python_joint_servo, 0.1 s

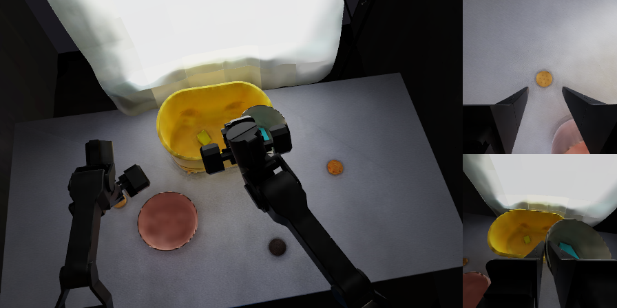R joints 25 115 109 -31 16 7, 534 -45 236, 81 9 -57, 15 -99 7, 5. L joints 1 126 108 -60 -6 -27, 478 278 61, 21 11 -97, 48 -88 0, 56. Camera 149 20 996, 41 -5 -91, -12 -99 0
right.servo_j([0.443, 2.010, 1.907, -0.535, 0.274, 0.121])
right.gripper.move(0.005)
left.servo_j([0.020, 2.205, 1.888, -1.039, -0.108, -0.465])
left.gripper.move(0.056)

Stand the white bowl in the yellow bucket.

right.servo_j([0.441, 2.076, 1.965, -0.511, 0.285, 0.118])
right.gripper.move(0.000)
